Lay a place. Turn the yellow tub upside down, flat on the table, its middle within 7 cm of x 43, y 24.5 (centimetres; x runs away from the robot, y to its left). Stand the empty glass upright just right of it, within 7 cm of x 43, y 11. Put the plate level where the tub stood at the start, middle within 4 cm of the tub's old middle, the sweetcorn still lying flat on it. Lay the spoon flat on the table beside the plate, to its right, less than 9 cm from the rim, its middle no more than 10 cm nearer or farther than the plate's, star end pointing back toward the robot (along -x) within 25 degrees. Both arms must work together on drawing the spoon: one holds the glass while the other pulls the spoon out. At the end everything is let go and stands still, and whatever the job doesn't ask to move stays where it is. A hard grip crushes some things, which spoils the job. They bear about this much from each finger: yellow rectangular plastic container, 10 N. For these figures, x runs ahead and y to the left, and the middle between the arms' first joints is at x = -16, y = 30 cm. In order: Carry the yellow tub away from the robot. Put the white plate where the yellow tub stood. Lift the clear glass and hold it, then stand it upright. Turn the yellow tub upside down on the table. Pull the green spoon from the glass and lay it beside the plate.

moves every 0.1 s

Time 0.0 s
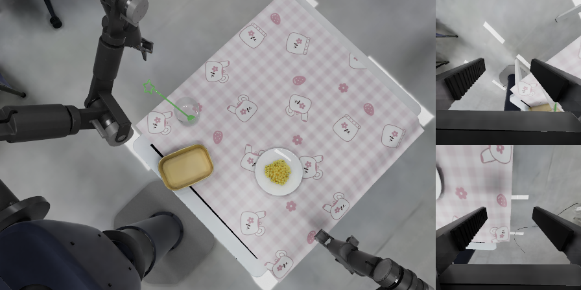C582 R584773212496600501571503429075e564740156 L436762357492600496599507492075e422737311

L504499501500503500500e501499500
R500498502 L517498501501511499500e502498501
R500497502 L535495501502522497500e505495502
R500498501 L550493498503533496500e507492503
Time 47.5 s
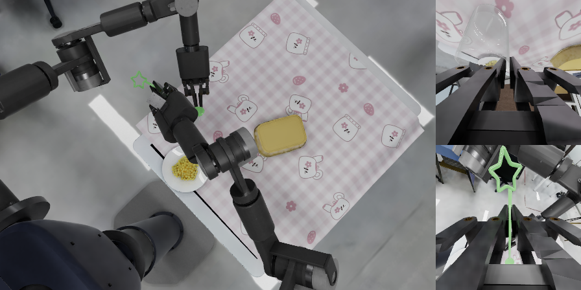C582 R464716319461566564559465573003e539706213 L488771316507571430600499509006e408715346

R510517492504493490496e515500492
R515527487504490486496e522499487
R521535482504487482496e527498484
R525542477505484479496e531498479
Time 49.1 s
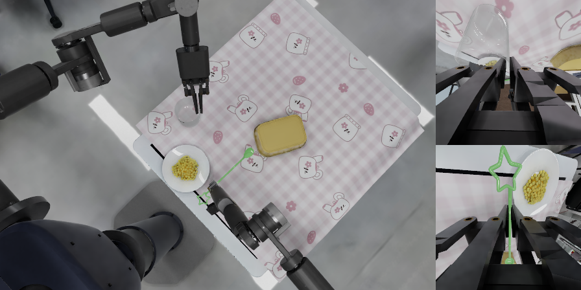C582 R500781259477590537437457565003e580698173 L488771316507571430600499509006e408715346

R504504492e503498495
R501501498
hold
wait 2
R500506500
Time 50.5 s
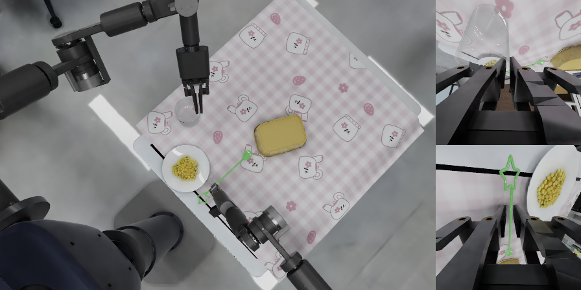C582 R501789257477590537436457564013e580699172 L488771316507571430600499509006e408715346

hold
hold
R504486499
R509472499
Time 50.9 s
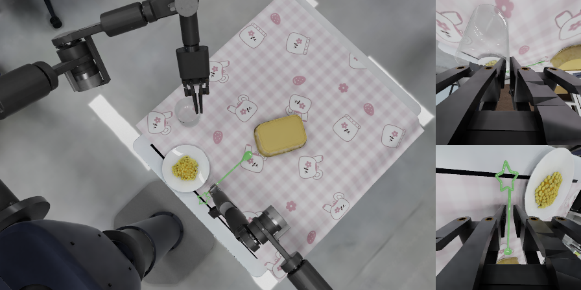C582 R501785256477590536436458564013e581696171 L488771316507571430600499509006e408715346

R523461500
R537458499
R542464499501501500540
R541472499501501500540e512470474
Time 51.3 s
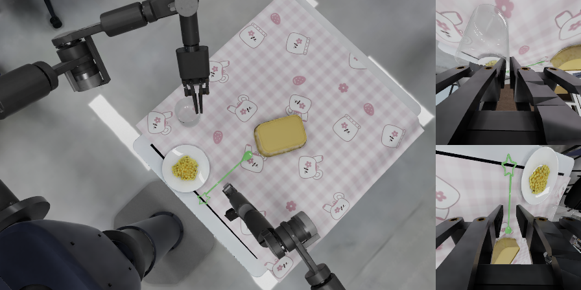C582 R514770255476590537435457563033e586686163 L488771316507571430600499509006e408715346

R524486499500501500540e506479486
R511495501500502499531
R501499500500500499519
R500500500500500500510
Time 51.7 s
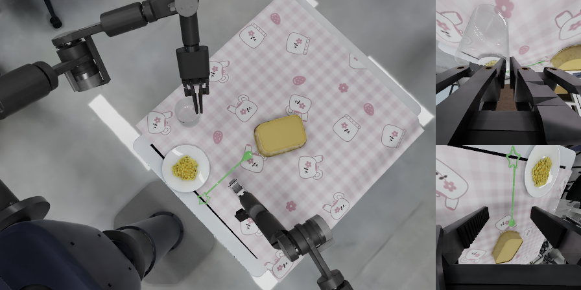C582 R519768255477590537437457564071e588681160 L488771316507571430600499509006e408715346

hold
hold
hold
L504486499
L509471498
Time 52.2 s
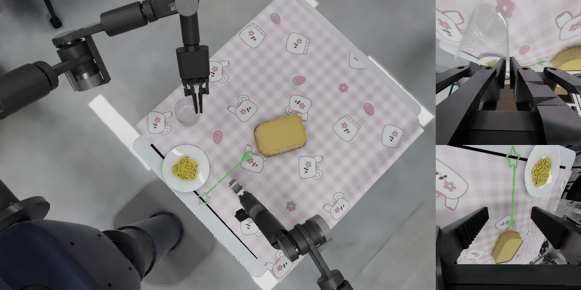C582 R519768255477590537437457564072e588681160 L488768316506571430600501509006e408714346

L523461494501492499494
L535457491501484499494
L541461490500483498494
L545466489500483499494
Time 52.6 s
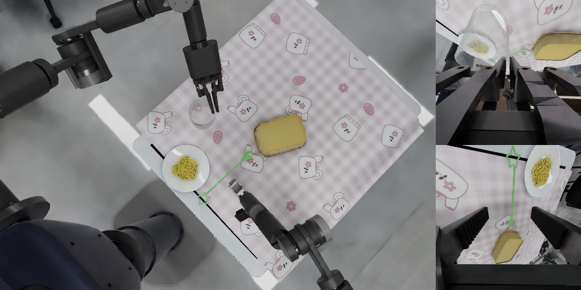C582 R519768255477590537437457564072e588681160 L503753312521572433595501532006e410711347

L546468487500483499494
L546467486500483498494
L541471487500483499494
L536474489500483499494
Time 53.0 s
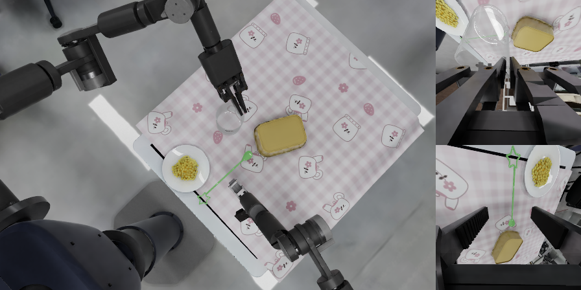C582 R519768255477590537437457564072e588681160 L522740308540571442582501557006e414710345

L519485492501491499494
L504495496
hold
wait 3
L507502495499499500494e504499497
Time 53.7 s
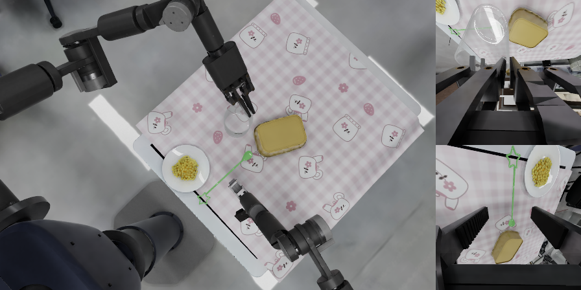C582 R519768255477590537437457564072e588681160 L525737306543571444579499561006e416709343

L526509484497496501494e514497491
L547519469496493502494e528492482
L562527457496491503494e538488473
L568533453498490503494e544484466
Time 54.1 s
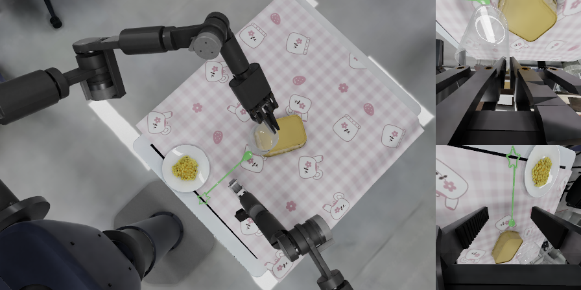C582 R519768255477590537437457564072e588681160 L547746294548569446571505570006e426706336

L568534454500490502494e545482461
L563531460502490500494e541481459
L554524468504490499494e534482462
L540516477505493498494e525485469
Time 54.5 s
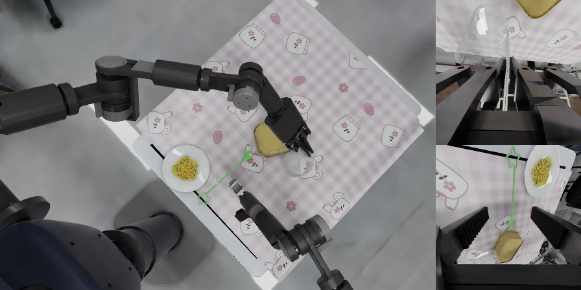C582 R519768255477590537437457564072e588681160 L571758280556570456559502581006e441699321

L524508486503496498494e515490480
L509503494e506496492
L501501498
hold
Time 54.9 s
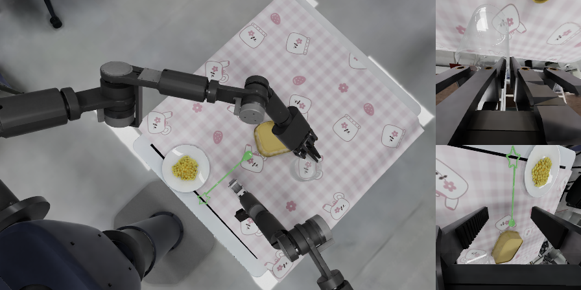C582 R519768255477590537437457564072e588681160 L575759278558570459557500582006e444697317

hold
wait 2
L500506500
L500512500
L500515500
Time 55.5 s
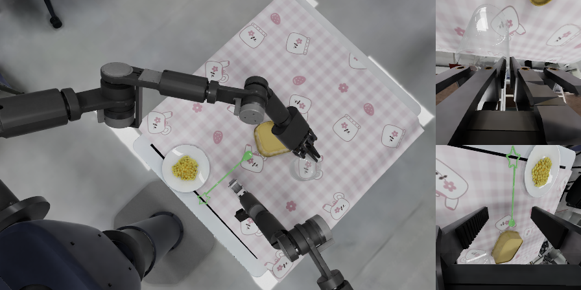C582 R519768255477590537437457564072e588681160 L576761278558570459557500582006e444698317

L500515499e501517488
L500515499e501518487
L500514495
L500514498
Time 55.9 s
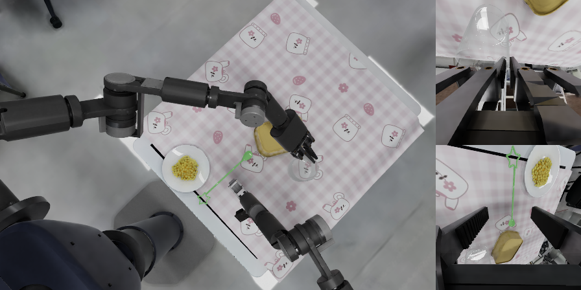C582 R519768255477590537437457564072e588681160 L576768278558571460557500582006e445704313

L500512500
L500506499500501500517
L500501499500501500517
L500500500500500500515
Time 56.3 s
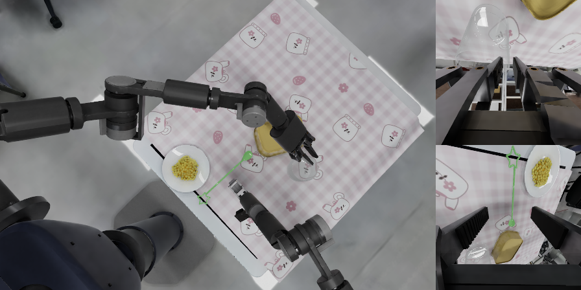C582 R519768255477590537437457564072e588681160 L576771278558570459558499582020e445704312

hold
hold
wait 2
L497486504
L494472508
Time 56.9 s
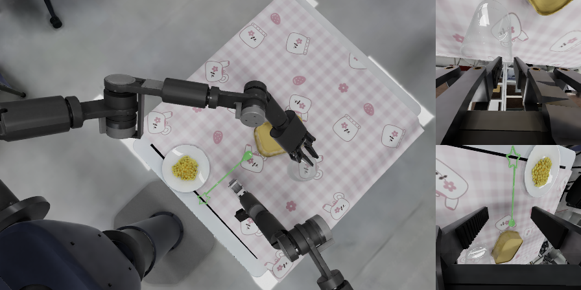C582 R519768255477590537437457564072e588681160 L575766278558570458558501582021e444704314

L488462521
L481458531e483500529
L480466535501499500540e482503526
L481472532500499499540
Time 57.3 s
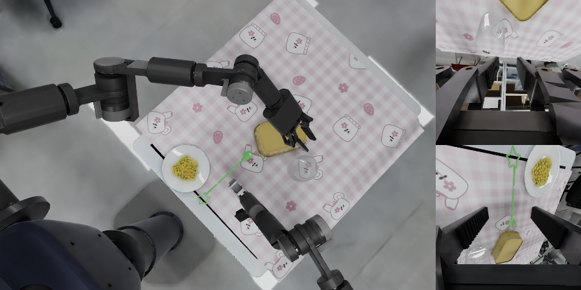C582 R519768255477590537437457564072e588681160 L568752289558570459558500582042e438703324

L488486520500500499540
L497496509500500500524
L500500501500500500512
L500500500501500500505
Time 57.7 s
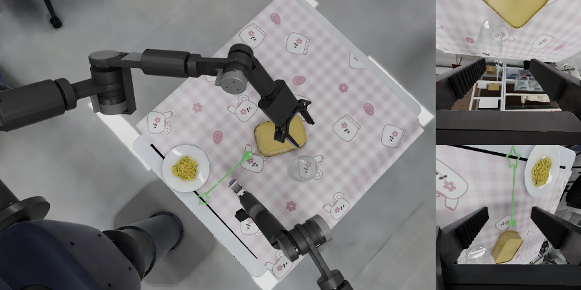C582 R519768255477590537437457564072e588681160 L565750293558571459558500582073e436703327

hold
hold
hold
hold
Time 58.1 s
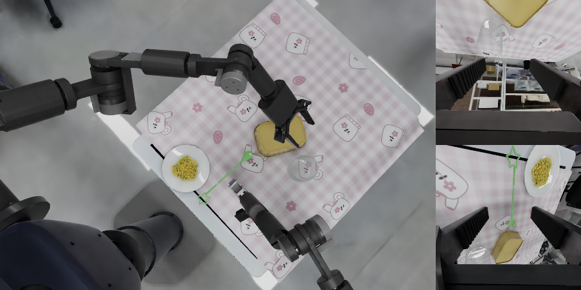C582 R519768255477590537437457564072e588681160 L565750292558570459558500582073e436703328

hold
hold
hold
hold
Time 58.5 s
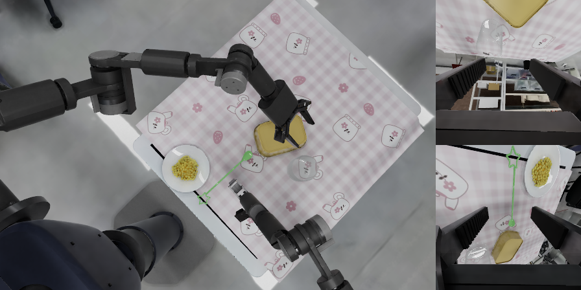C582 R519768255477590537437457564072e588681160 L565750293558570459558500582073e436703328

hold
hold
hold
hold
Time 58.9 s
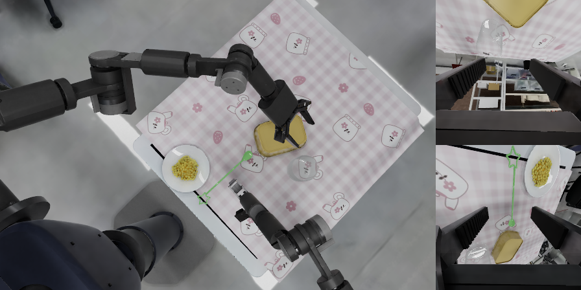C582 R519768255477590537437457564072e588681160 L565750293558570459558500582073e436703328

done
